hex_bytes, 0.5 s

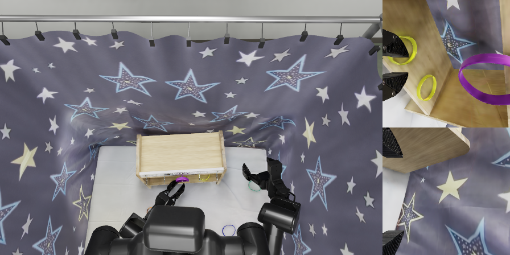R 290 1162 303, -22 61 76, 97 3 26, 105. L -60 1335 225, 54 43 72, 80 1 -60, 24. Camera 1498, 0 93 37, 100 0 0

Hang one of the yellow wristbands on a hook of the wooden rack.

80080080080080080000076D7EE9697A07E47FDC52
